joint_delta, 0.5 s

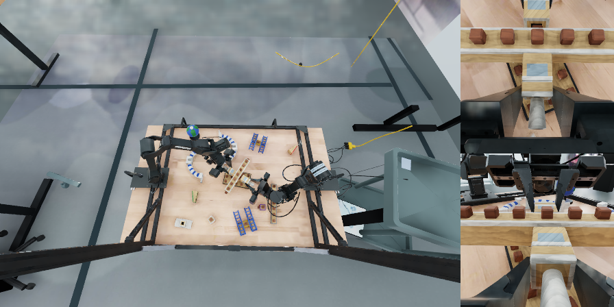R joints 27 116 27 71 57 15, -27 -75 81, 53 83 -17, 85 -53 0, 31. L joints 18 105 63 -20 30 -139, 41 35 82, -35 -54 -77, -85 53 1, 31. Camera -290 22 1046, 41 1 -91, 2 -100 0

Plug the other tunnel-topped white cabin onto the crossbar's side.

R499511503510499498469 L500500500499500500469
